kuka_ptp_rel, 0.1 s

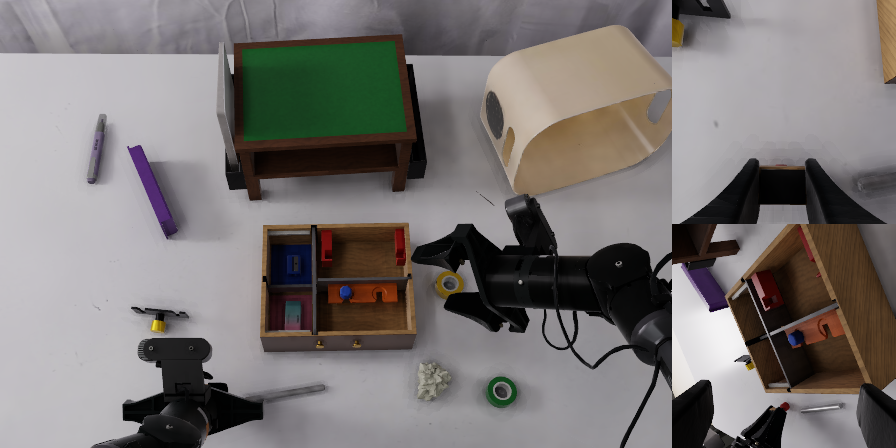R joints -2 94 -52 67 51 -8, 331 -111 157, 27 73 -62, -39 -51 -77, 79. L joints -49 84 -20 69 22 -112, 221 179 34, 50 0 -87, 2 -100 1, 23. Camera -9 8 972, 45 1 -89, 2 -100 0

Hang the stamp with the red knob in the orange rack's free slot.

R: PTP_REL {A1 0.40, A2 1.80, A3 -1.48, A4 0.93, A5 0.69, A6 2.71}
R: GRIP(72.4)
L: PTP_REL {A1 0.21, A2 -1.58, A3 -0.53, A4 -4.54, A5 0.82, A6 5.16}
L: GRIP(0.0)
